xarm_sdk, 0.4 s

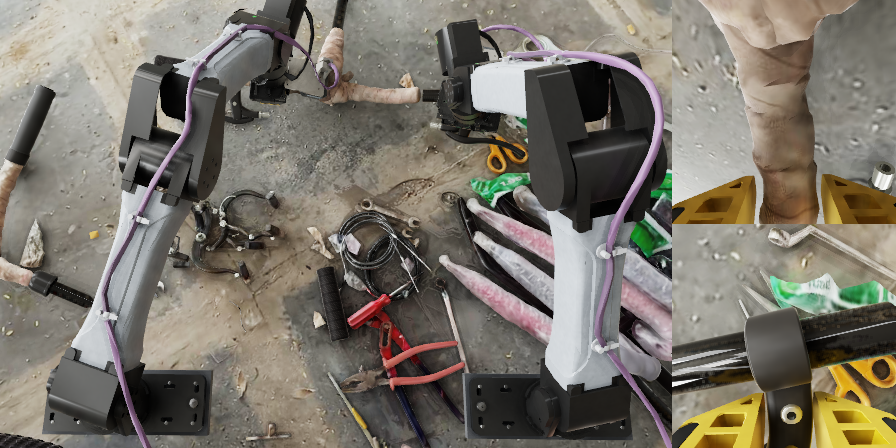R 473 -228 91, 32 -28 -90, -30 -94 18, 20. L 547 123 52, 27 8 -96, -96 9 -26, 29. Camera 54 5 921, 25 0 -97, 1 -100 0
right.set_servo_cartesian([472.7, -227.6, 90.8, 168.4, -22.6, -13.2])
right.set_gripper_position(186)
left.set_servo_cartesian([546.9, 123.3, 52.0, -164.6, 6.0, -93.7])
left.set_gripper_position(268)

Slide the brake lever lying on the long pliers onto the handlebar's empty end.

right.set_servo_cartesian([477.2, -193.4, 70.3, 169.2, -31.2, -14.5])
right.set_gripper_position(0)
left.set_servo_cartesian([546.8, 123.2, 52.0, -164.6, 6.0, -93.8])
left.set_gripper_position(0)
